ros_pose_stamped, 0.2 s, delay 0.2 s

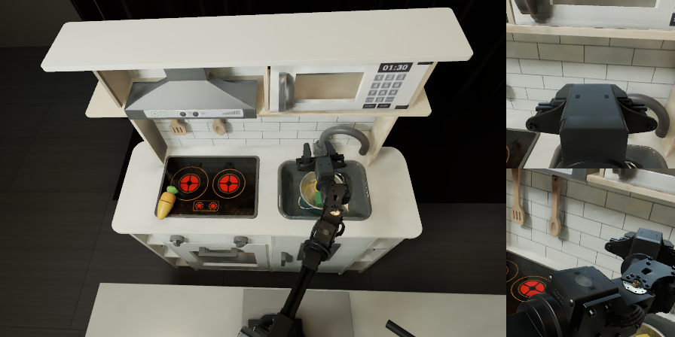R 354 -106 260, 99 4 -10, 4 -100 2, 32. Camera 0 -1 797, 50 5 -86, -1 -100 -7
pose: {position: {x: 0.3543, y: -0.1065, z: 0.2600}, orientation: {x: -0.743, y: -0.024, z: -0.669, w: 0.007}}
gripper: {position: 0.0323}

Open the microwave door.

pose: {position: {x: 0.3500, y: -0.0483, z: 0.3409}, orientation: {x: -0.654, y: -0.032, z: -0.755, w: 0.029}}
gripper: {position: 0.0335}
